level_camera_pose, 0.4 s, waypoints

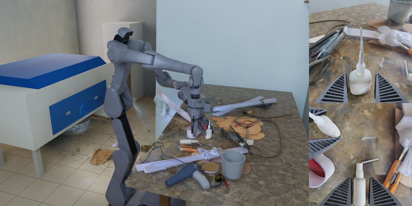R 247 769 1555, 1 100 0, 9 0 -100, 36. L 359 806 1642, 44 61 -65, -83 0 -56, 59. Base. Camera 848, 0 34 94, 100 0 0
R562692639501600500509500400036 L590702661544561435417500444059 B500500500

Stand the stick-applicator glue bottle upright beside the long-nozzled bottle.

R563703639500600500509500400037 L590702661545561435417500444062
